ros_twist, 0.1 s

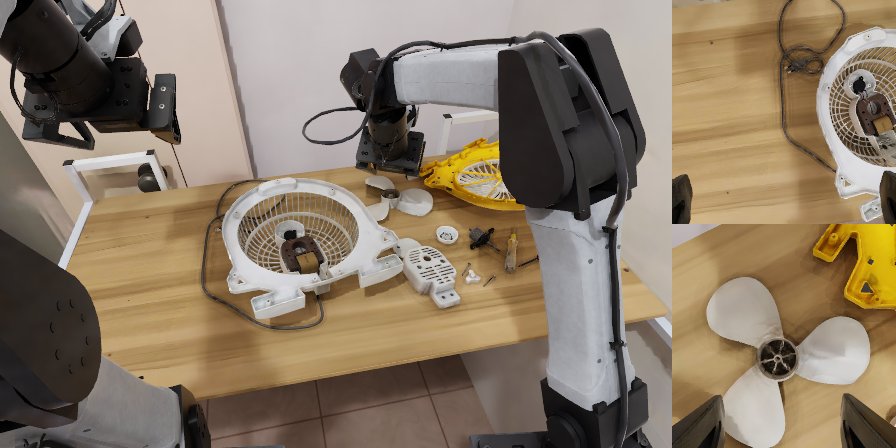R 463 -71 99, 44 -16 -88, -33 -94 1, 61. L 276 269 302, 48 1 -88, 1 -100 0, 98. Camera -140 38 538, 73 0 -68, -4 -100 -4

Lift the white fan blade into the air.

right_twist: {linear: {x: -0.004, y: -0.003, z: -0.005}, angular: {x: -0.04, y: 0.01, z: 0.01}}
right_gripper: {position: 0.060}
left_twist: {linear: {x: 0.000, y: 0.000, z: 0.000}, angular: {x: 0.00, y: 0.00, z: 0.00}}
left_gripper: {position: 0.098}
